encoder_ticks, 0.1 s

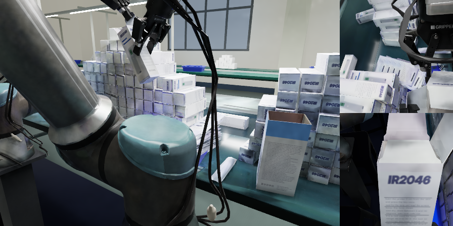R joints 89 -120 115 -84 -60 89, 280 -44 340, 0 50 -87, 100 -1 0, 48. L joints 32 -122 110 -111 -90 -152, 318 44 448, 29 -47 -83, -96 -14 -25, 5. Camera -245 -486 347, 80 53 -29, 55 -84 0
3058,682,3357,1092,1367,3058,48,2410,658,3297,780,1023,314,5

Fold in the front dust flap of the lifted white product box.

3058,682,3357,1092,1367,3058,47,2302,593,3323,788,1168,227,16
